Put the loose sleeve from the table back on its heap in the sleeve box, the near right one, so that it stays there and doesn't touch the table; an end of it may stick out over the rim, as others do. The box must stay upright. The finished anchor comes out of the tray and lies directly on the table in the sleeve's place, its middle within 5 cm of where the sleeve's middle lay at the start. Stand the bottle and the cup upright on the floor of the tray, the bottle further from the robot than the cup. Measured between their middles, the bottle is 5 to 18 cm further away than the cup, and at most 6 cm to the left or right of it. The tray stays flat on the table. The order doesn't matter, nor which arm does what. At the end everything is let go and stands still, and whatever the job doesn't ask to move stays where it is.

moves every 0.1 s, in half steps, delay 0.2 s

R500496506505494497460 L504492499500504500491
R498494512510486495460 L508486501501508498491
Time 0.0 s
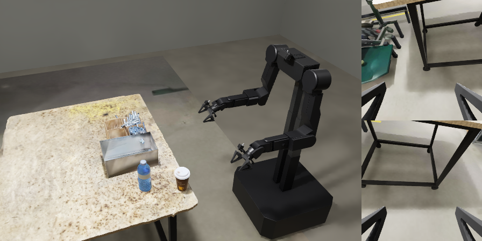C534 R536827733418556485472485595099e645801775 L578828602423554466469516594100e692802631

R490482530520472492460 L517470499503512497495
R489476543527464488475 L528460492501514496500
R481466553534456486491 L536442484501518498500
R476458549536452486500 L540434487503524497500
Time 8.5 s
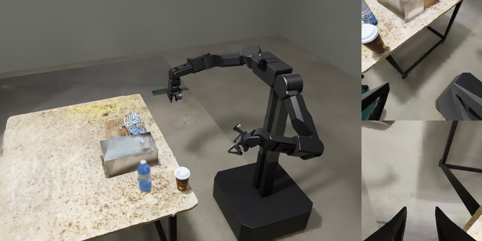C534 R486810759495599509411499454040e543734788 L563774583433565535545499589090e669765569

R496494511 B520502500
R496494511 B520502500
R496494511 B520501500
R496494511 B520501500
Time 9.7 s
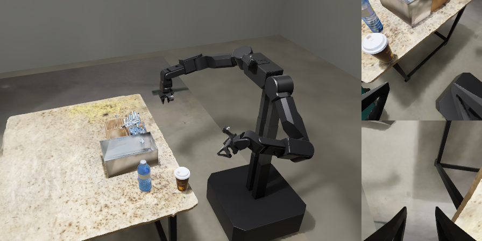C534 R471810754495599509411499454040e528734783 L549774578433565535545499589090e654765565

R496494511 B520502500
R496494511 B520502500
R496494511 B520502500
R496494511 B520501500
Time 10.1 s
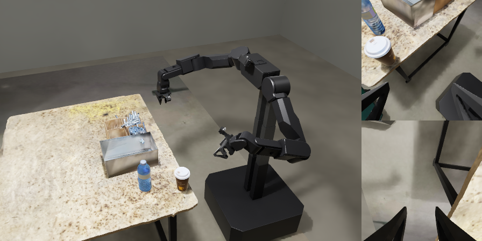C534 R467810753495599509411500454040e524734781 L544774576433565535545499589090e650765563

R496494511 B521501500
R496494511 B521501500
R496494511 B521501500
R496494511 B521501500
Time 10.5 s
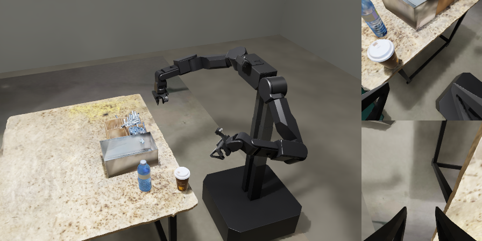C534 R462810751495599509411499454040e519734780 L540774575433565535545499589090e646765561

R496494511 B521501500
R496494511 B521501500
R496494511 B521501500
R496494511 B521501500
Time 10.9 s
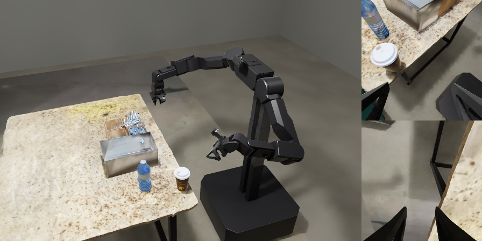C534 R457810749495599509411500454040e514734778 L535774573433565535545499589090e641765560

R496494511 B520501500
R496494511 B520501500
R496494511 B520502500
R496494511 B520502500
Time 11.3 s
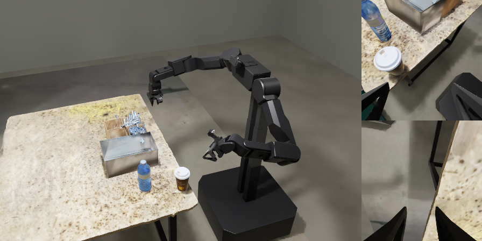C534 R452810748495599509411500454040e509734777 L530774572433565535545499589090e636765558

R496494511 B521502500
R496494511 B521501500
R496494511 B521501500
R496494511 B521501500
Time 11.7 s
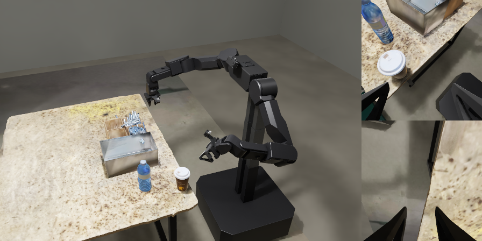C534 R448810746495599509411500454040e505734775 L525774570433565535545499589090e631765557

R496494511 B521501500
R496494511 B521501500
R496494511 B521501500
R496494511 B521501500
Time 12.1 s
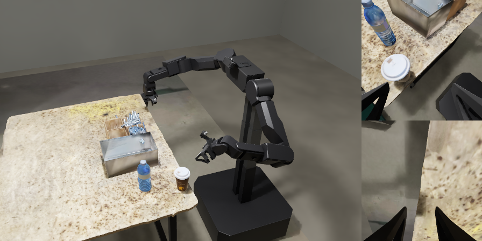C534 R443810745495599509411500454040e500734773 L521774568433565535545499589090e627765555

R496494511 B520501500
R496494511 B520501500
R496494511 B520501500
R496494511 B521501500
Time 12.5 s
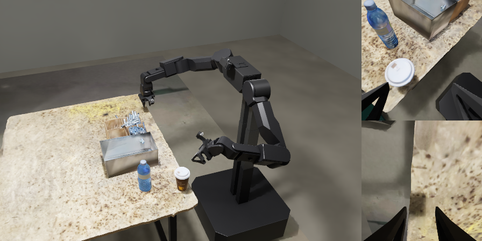C534 R438810743495599509411500454040e495734772 L516774567433565535545499589090e622765554

R496494511 B521502500
R496494511 B521502500
R496494511 B521502500
R496494511 B521501500
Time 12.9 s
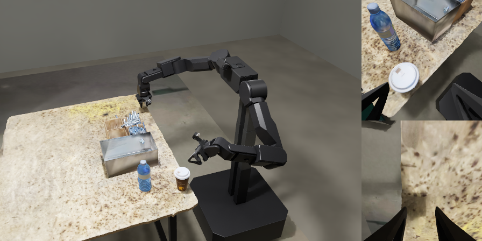C534 R434810742495599509411500454040e491734770 L511774565433565535545499589090e617765552

R496494511 B521501500
R496494511 B521501500
R496494511 B520501500
R496494511 B520501500
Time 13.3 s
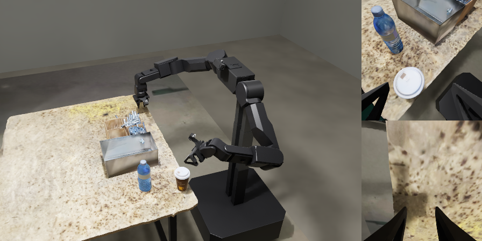C534 R429810740495599509411500454040e486734769 L506774564433565535545499589090e612765550

R496494511 B520501500
R496494511 B520501500
R496494511 B521501500
R496494511 B521501500
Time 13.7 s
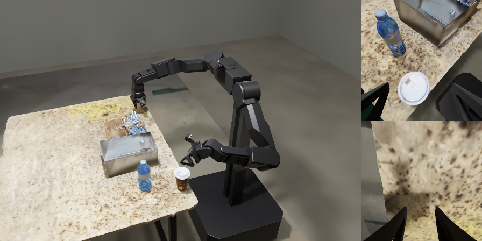C534 R424810738495599509411500454040e481734767 L502774562433565535545499589090e608765549

R496494511 B521501500
R496494511 B521501500
R496494511 B521502500
R496494511 B521502500
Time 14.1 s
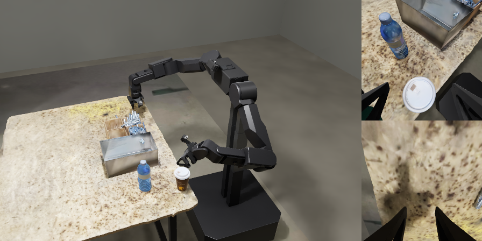C534 R419810737495599509411500454040e476734765 L497774561433565535545499589090e603765547

R496494511 B521502500
R496494511 B521501500
R496494511 B520501500
R496494511 B520501500
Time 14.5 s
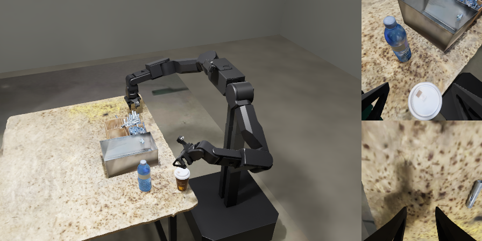C534 R414810735495599509411500454040e471734764 L492774559433565535545499589090e598765546

R496494511 B520501500
R496494511 B521501500
R496494511 B521501500
R496494511 B521501500
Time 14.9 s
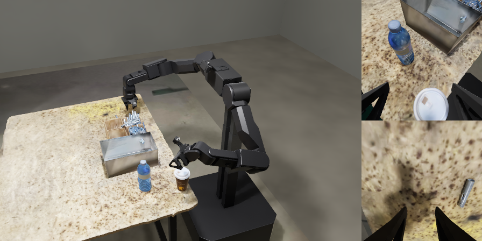C534 R410810734495599509411500454040e467734762 L487774557433565535545499589090e593765544

R496494511 B521501500
R496494511 B521501500
R496494511 B520501500
R496494511 B520502500
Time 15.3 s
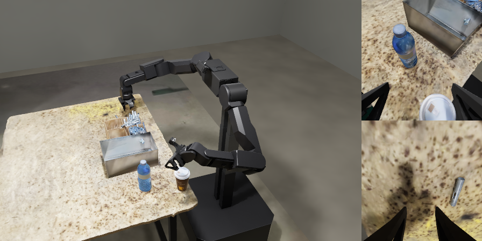C534 R405810732495599509411500454040e462734761 L483774556433565535545499589090e588765542

R496494511 B520502500
R496494511 B521502500
R496494511 B521501500
R496494511 B521501500
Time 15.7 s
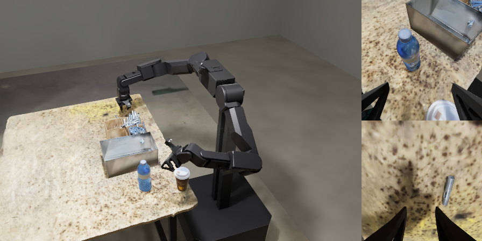C534 R400810730495599509411500454040e457734759 L477774554433565535545499589090e583765541

R496494511 B521501500
R496494511 B521501500
R496494511 B521501500
R496494511 B521501500
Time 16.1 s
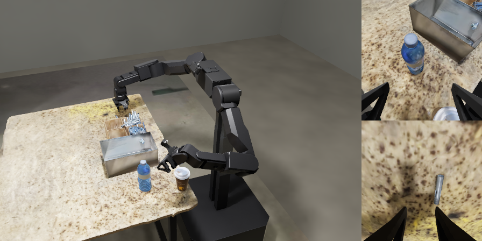C534 R395810729495599509411500454040e452734757 L473774553433565535545499589090e579765539

R496494511 B521501500
R496494511 B520501500
R496494511 B520501500
R496494511 B515501500
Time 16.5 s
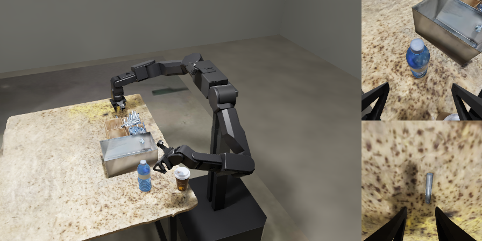C534 R391810727495599509411500454040e448734756 L468774551433565535545499589090e574765538

R496494511 B510501500
R496494511 B506501500
R496494511
R496494511
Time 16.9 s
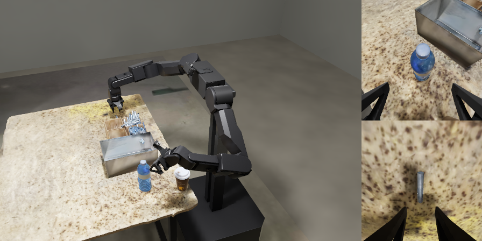C534 R387810726495599509411500454040e445734755 L465774550433565535545499589090e571765537

R496494511
R496494511
R498508512 L492510506
R500522515 L486522510
R505538516504502499500 L474540517
R510548516505502497500 L463554530
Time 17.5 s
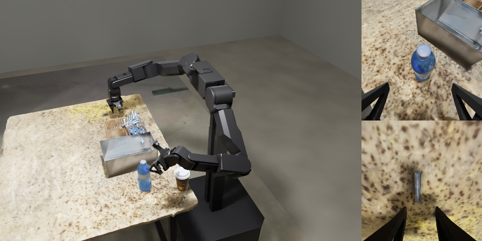C534 R386811726493599508411497454040e444734755 L464775550433566533545501589090e570766537

R512552514506502496500e490502484 L456554532
R507548511506502496500e487498481 L455548530
R505536510506500496500 L454542525
R491520503 L455542528
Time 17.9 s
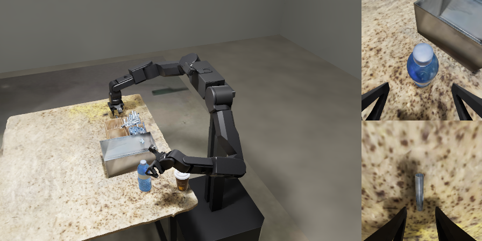C534 R389821729495599510410500456040e444735754 L457785554432566533545501589090e564772541

R496518501 L461536523
R500518500 L468528521
R499518497 L474522515
R500520500 L476518515
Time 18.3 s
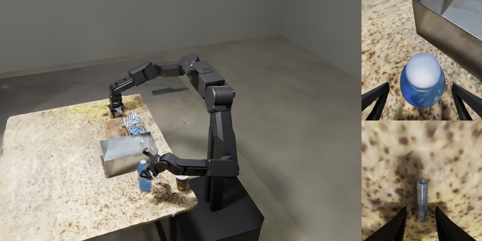C534 R387824729494599510410499456040e443736752 L450792558433566534545500589090e558777544

R504516501503500497469 L484512512500502500460
R506512502503500497469e492496491 L489504507499502502460
R503510499503500499481 L494502504499500502460
R501508503 L495502503500500500460
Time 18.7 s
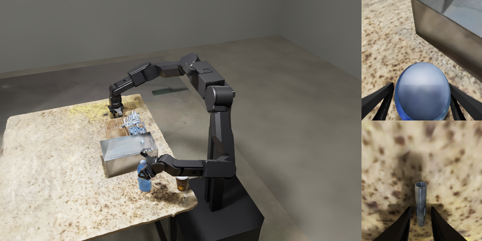C534 R387825730494599510410499456013e442736751 L448794559433565535546500589062e555779545

R503508503 L495502503502500501460
R503508503 L494502505502500501460
R503498503503500499488 L497492503
R504486501 L497484503
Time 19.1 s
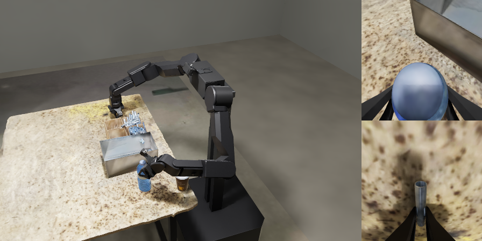C534 R387825730494599510410499456013e442735751 L448794559433565535546500589062e555779545

R503470499 L497470501
R501458496 L499458504
R497424495 L496438505
R493394489 L492420506498502508490
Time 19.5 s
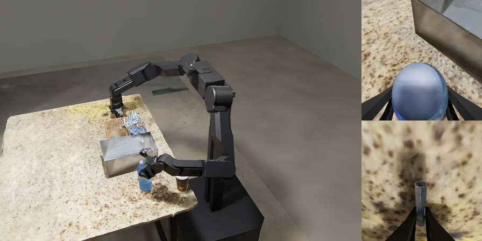C534 R389823730497599513410503455013e443734752 L449794559435567535545497589062e555778544

R500378473496488507490e510436535 L487402507495504509490
R514378462496476505490e511426533 L491398508495504509490
R532400470503464505490 L492398506494504511490
R542432465501460503490 L493400508497504510490
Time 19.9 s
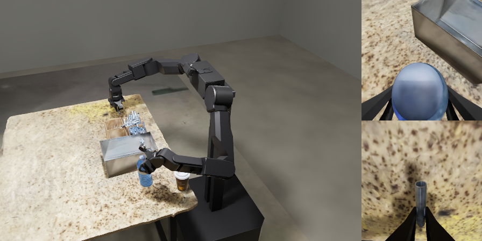C534 R391802725495599510413501451013e445727757 L448782559435568535545496589062e553774541

R552446462503456499490 L494402506497502510490e486444458
R546444460502456501490e505436510 L494400506497502510490e490432451
R546442460501456503490e506426508 L501408504492504506490
R548444473505456504490 L497412510496504507490
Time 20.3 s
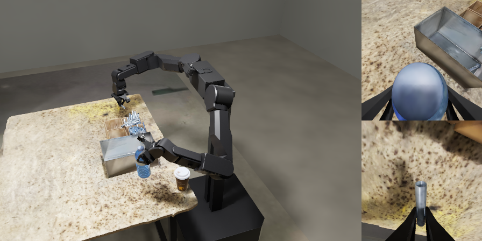C534 R400791717493600507430500429012e446717761 L448767559435567535544496590062e550767535

R550450470502460501490 L496422513499504508490e489444469
R548452467502462501490 L497432510498504508490e498434466
R533462477501472503490e506440495 L504450499492502504490
R525472487501480503490e504444493 L498458506496502505490
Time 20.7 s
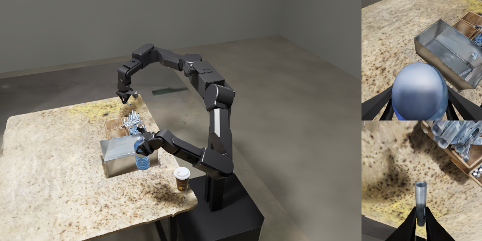C534 R408782710491599505452500412013e447706761 L448755559434567535545497589062e549758529

R513484506506492500490 L498472512498504506490e497476489
R505494504 L496476511500504506490e499478491
R499498504 L503482505
R499498504 L498482506
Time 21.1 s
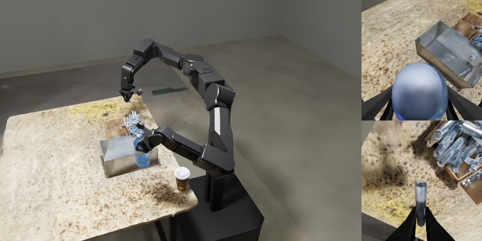C534 R412779708490599505459500409012e448700761 L448752559434567535545498589062e549753527

R499498504 L498482508
R499498504 L498480508
R499496502 L498480508498502506490
R499496504 L498480508498502506490
R497496501 L498480508498502506490
R497496501 L498480508498502506490
R497496501 L498480508498502506490
R497496501 L498482508498502506490
R497496501 L498486506
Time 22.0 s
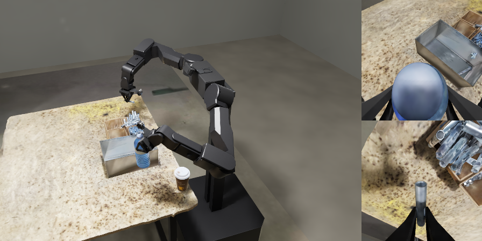C534 R412779708490599505459501409012e448700761 L448751559434567535545499589062e549752526

R498496499 L499492502
R497496501 L499494502
R498496499 L499494502
R497496501 L499494502
R497496501 L500494500
R497496501 L500494500
R497496501 L500494500
R497496501 L500494500
R497496501 L500494500
R497496501 L500494500
R497496501 L500494500
R497496501 L498496499
R498496499 L499496497
L499496497
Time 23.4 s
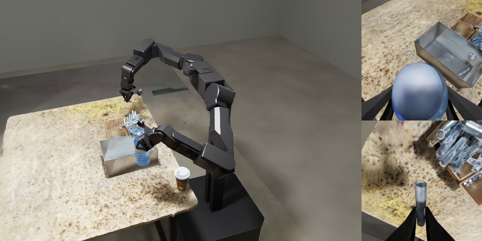C534 R412779709490599505459501409012e448699760 L448750560433566535546500589062e547752526

R499498496499492502490 L486496510500502500490
R501498490500486500490 L473496525500504500490
R508498482501480498490 L454498544502508501490
R506498475500476500490 L446508556503508499490e433500506
R509500471500476500490e490464474 L445508554503508499490e434490504
R509500473502476501490e490468474 L449506549499508497490
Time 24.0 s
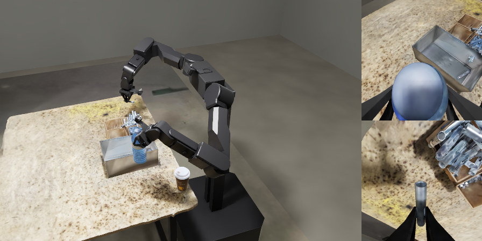C534 R412779705489599502472499404012e447695758 L440749569434565538551500586062e538752527

R507498479504474499490 L443504549503506499490
R507500473502472501490 L439506560504510499490
R508500482503482499490 L460508540503506499490e451488508
R508500482501482498490 L459504535501504498490e454480506
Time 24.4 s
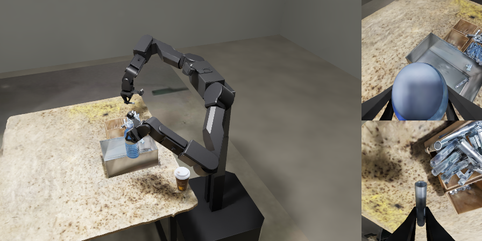C534 R412779702488599501487500401012e446692755 L432749578436565541555500584062e528752529

R505498477500478500490e494506494 L455506536497506497490
R507498473502476501490e492510493 L443504549501508498490
R510502474498482499490 L456506545503506499490
R512506475499480497490 L459506542501506498490
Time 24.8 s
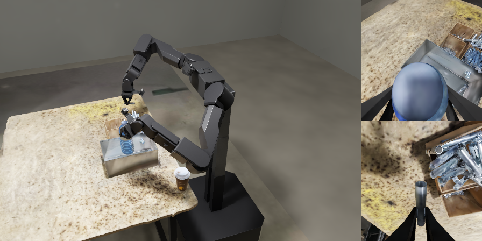C534 R413778699488599501500501400012e445691754 L423749585438565544558500582062e518750531

R508504473501478498490 L453506544499506497490e443482520
R510504474503476499490 L437500553501506498490e430478528
R506498481500482500490e494512498 L457502543501506498490
R504496482500482500490e497518503 L459510542501506498490
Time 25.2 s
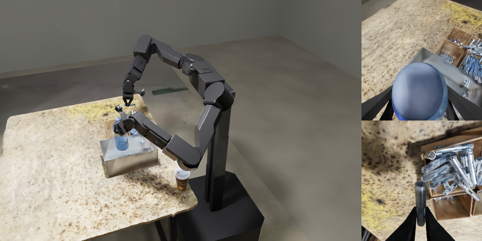C534 R414780694489599499514500401012e444691752 L415749594440565546561500579062e508750536

R508502473496478499490 L453520544499506497490
R512506475499476497490 L439520554501506498490
R509504484501486498490 L459512544501506498490
R507506485503484499490e493514496 L474534528
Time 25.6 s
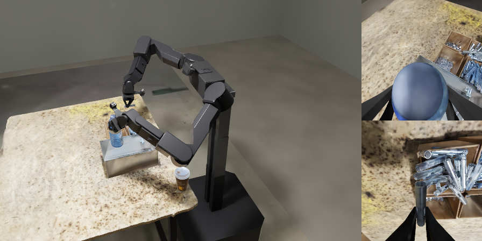C534 R414779690488599496529499404012e443692751 L407751602442565549565500576062e499749540

R507502477501476498490e493516496 L476558517501502498490
R514506469497476495490 L475582519501502496490
R507504479498486499490 L485570520501502492490
R505508478500484500490 L499572516501502492490
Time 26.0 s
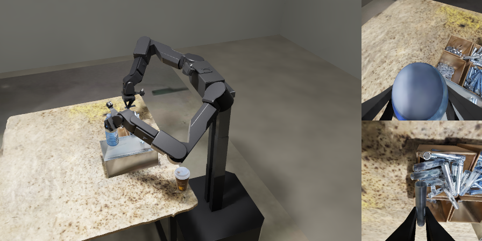C534 R415779688490599496541500409012e442693751 L401757606441564550566502575062e495750544

R508512475501478498490 L497568510
R508516473501476498490e487524489 L500588506
R505516483503484499490e490530497 L505578506501500492490
R509530486499494496490 L504576508501500492490
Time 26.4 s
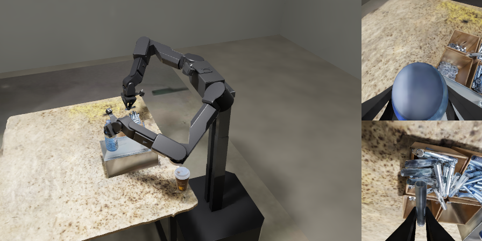C534 R416780684489599495554502416012e441694749 L401768607442564551567502574062e495754546

R500538487 L499570510
R500546487498498499490 L501576509
R500542487 L505580510502502494490
R498534493 L505572510
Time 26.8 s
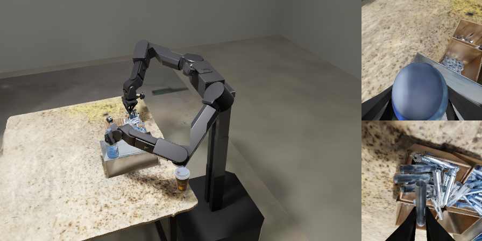C534 R418787682491599494557500418012e439699748 L400780607442564550567502574062e497758547

R497532497e494536498 L501558511
R499532497e496538501 L503550511
R500520494499502497514 L504548514
R494504498500502500512 L505548512
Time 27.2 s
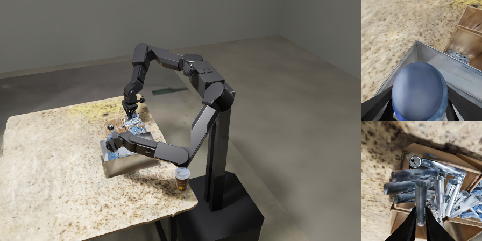C534 R418793682491599494558500419012e438704747 L401789606443564551567501574062e498761549

R491496495497500501511 L504534514499500496522
R493498496 L504522514499500496522
R492498498 L505514516501502496520
R494500498 L507514513
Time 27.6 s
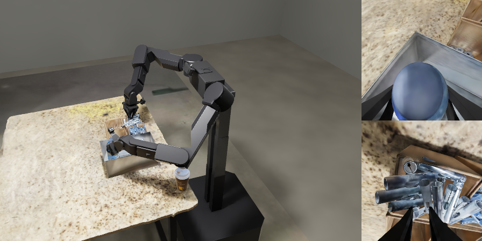C534 R418794681492599494559500419023e438706747 L401793607443565551567501575079e498762549

R494500498 L505516510
R494500498 L505516510
R494500498 L505516510
R494480498 L505516510
R497462497 L505516510
R500440487500498500511 L514506502
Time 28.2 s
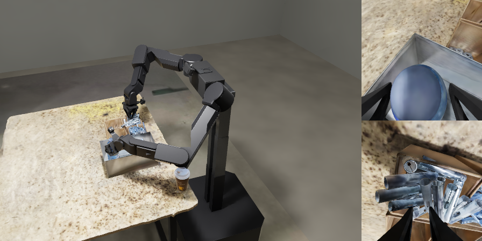C534 R418793681492600494558500419023e438705747 L401793607443565551567501574082e498762550

R501420477499492502511 L521494492
R503432476497492501507 L523488488
R512458462499482497500 L532478472
R521478448504474493500 L544470461
